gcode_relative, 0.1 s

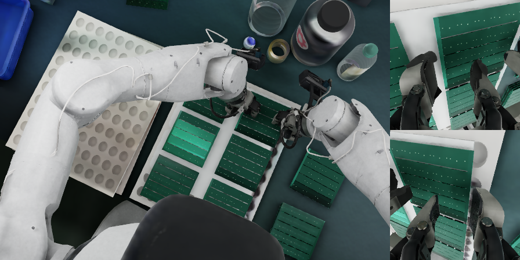R 457 -99 41, 0 38 -93, -1 -93 -38, 37. L 455 -5 39, -1 -38 -93, -2 -93 38, 38. Camera 181 18 1255, 14 6 -99, 41 -91 0

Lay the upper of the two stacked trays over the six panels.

T1 G91 G1 X-0.4 Y-0.8 Z5.6 A0.0 B0.0 C0.0 S37.0
T2 G91 G1 X0.0 Y1.1 Z5.9 A0.0 B0.0 C0.0 S36.9
